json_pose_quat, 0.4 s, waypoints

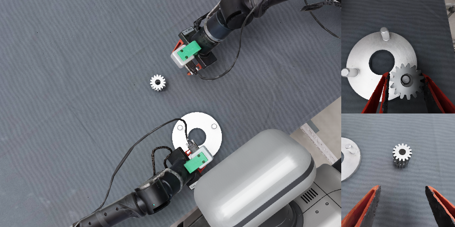R 410 -96 91, 2 65 -76, 100 -1 1, 58. L 188 28 44, -1 -63 -78, -100 1 1, 42. Camera 265 63 1344, 5 -4 -100, -62 -79 0
{"right": {"position": [0.410, -0.096, 0.091], "rotation": [0.239, -0.667, -0.660, -0.250], "gripper": 0.058}, "left": {"position": [0.188, 0.028, 0.044], "rotation": [0.240, 0.663, -0.670, 0.233], "gripper": 0.042}}

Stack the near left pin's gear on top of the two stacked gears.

{"left": {"position": [0.193, 0.025, 0.076], "rotation": [0.245, 0.655, -0.673, 0.239], "gripper": 0.028}}
